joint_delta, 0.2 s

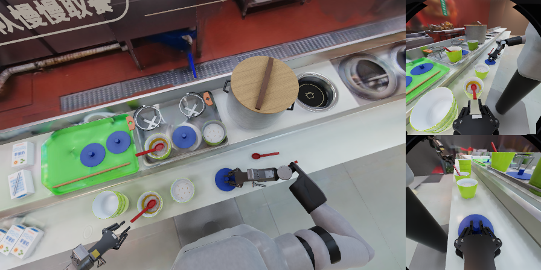R joints -34 45 3 -107 21 -9 59, 256 -139 -79, 24 89 -38, 97 -26 0, 19. L joints 75 41 -55 -115 -39 -9 -71, 202 321 22, 44 -75 -50, -87 -50 -1, 24. Camera 187 4 845, 32 -11 -94, -31 -95 0

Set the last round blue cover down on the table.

R508494490516497488502517 L500500500500500500500499
